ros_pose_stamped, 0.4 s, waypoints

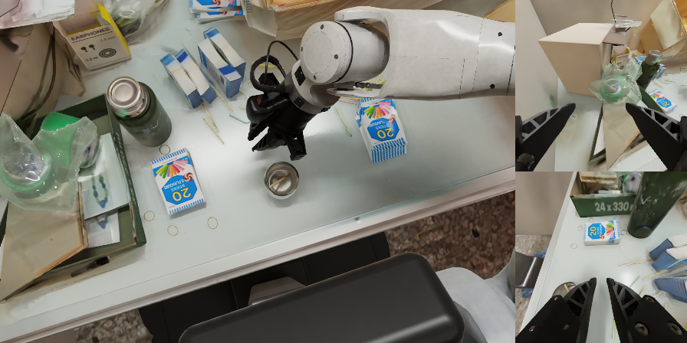R 295 -50 89, -12 55 -83, 99 3 -12, 19. L 250 416 229, 75 -29 -59, -37 -93 0, 82. Camera 110 13 890, 17 -6 -98, -32 -95 0
right_pose: {position: {x: 0.2955, y: -0.0500, z: 0.0894}, orientation: {x: -0.677, y: -0.675, z: -0.159, w: 0.245}}
right_gripper: {position: 0.0191}
left_pose: {position: {x: 0.2505, y: 0.4164, z: 0.2292}, orientation: {x: 0.877, y: -0.167, z: 0.443, w: 0.082}}
left_gripper: {position: 0.0824}

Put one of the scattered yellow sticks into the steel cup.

right_pose: {position: {x: 0.3094, y: -0.0777, z: 0.0303}, orientation: {x: -0.753, y: -0.652, z: -0.040, w: 0.082}}
right_gripper: {position: 0.0197}
